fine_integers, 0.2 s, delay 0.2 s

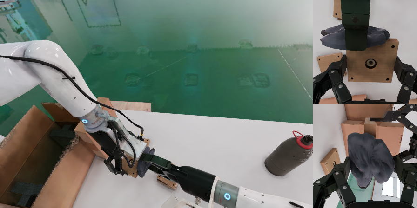R 400 183 168, 23 95 -22, 4 22 97, 73. L 390 230 156, -5 -20 -98, -98 21 1, 79. Camera 215 31 712, 61 24 -75, 24 -96 -12
39996,18323,16793,2611,23249,18514,7346,38968,23038,15612,18659,-23064,1812,7882

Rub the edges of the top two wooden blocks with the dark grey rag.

34061,19649,16848,2555,23314,18614,3280,39087,22683,15711,18627,-23034,1953,3787
